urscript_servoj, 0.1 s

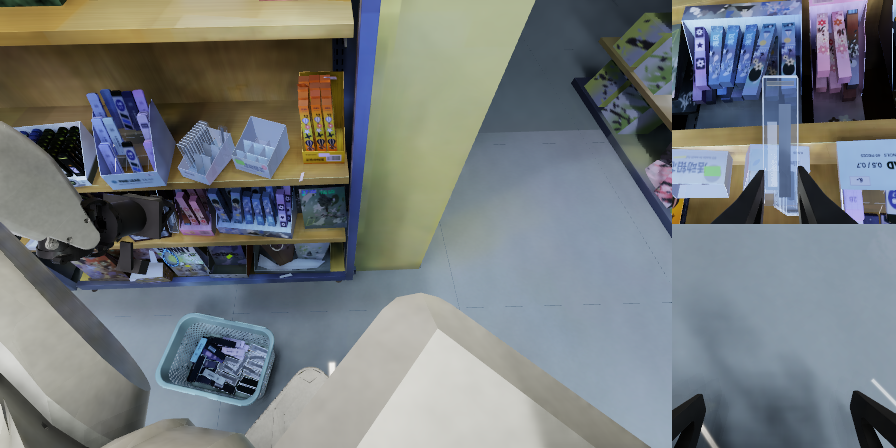R joints -15 -7 3 7 0 29 0, 473 -328 52, 77 -6 -63, 3 -99 13, 89. L joints -6 129 -79 -137 -60 47 11, 172 583 625, 61 34 -72, -51 86 -2, 20. Torso joints -613. Base. Head 40 58. Camera 106 86 1156, 41 35 -84, 65 -76 0
servoj([-0.2638, -0.1227, 0.0553, 0.1244, 0.0025, 0.4997, 0.0078]) # right
rq_move(3) # right
servoj([-0.1061, 2.2440, -1.3755, -2.3825, -1.0516, 0.8258, 0.1841]) # left
rq_move(199) # left
set_torso([-0.613])
set_base([0.000, 0.000, 0.0000])
set_head([0.7029, 1.0163])

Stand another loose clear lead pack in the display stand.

servoj([-0.0029, 2.2832, -1.4461, -2.3585, -1.1599, 0.8036, 0.1034]) # left
rq_move(232) # left
set_base([0.000, 0.000, 0.0001])
